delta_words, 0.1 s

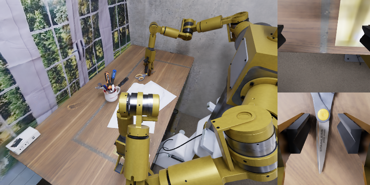R 73 764 1071, -9 99 -5, -54 -1 84, 37. L -51 671 270, -2 100 -1, 41 2 91, 91. Camera 781, 0 68 73, 100 1 0

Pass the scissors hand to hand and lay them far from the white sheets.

R down 3 tipaway 0 close 1 L right 0
